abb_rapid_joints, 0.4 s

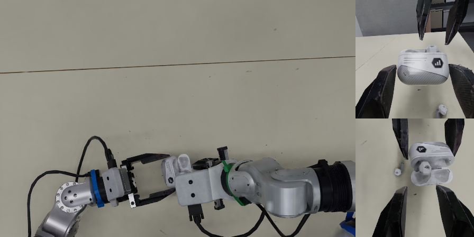R joints -92 -65 66 -48 70 63 17, 211 -24 135, 18 46 -87, 94 17 29, 28. L joints -10 45 -29 -7 -38 -19 -50, 223 29 111, 21 -98 1, -97 -21 -11, 54. Camera 81 17 940, 28 -1 -96, -4 -100 0
T_ROB_R: MoveAbsJ [-91.9,-64.7,65.7,-47.7,70.0,63.2,16.7], vmax, fine, tool0;
T_ROB_R: g_MoveTo 27.9;
T_ROB_L: MoveAbsJ [-9.5,44.7,-29.0,-6.9,-38.1,-19.2,-50.3], vmax, fine, tool0;
T_ROB_L: g_MoveTo 53.7;

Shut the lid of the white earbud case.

T_ROB_R: MoveAbsJ [-83.6,-73.3,68.4,-36.8,51.1,40.8,40.5], vmax, fine, tool0;
T_ROB_R: g_MoveTo 27.8;
T_ROB_L: MoveAbsJ [-9.4,39.8,-29.1,-1.0,-42.2,-24.9,-55.5], vmax, fine, tool0;
T_ROB_L: g_MoveTo 12.4;
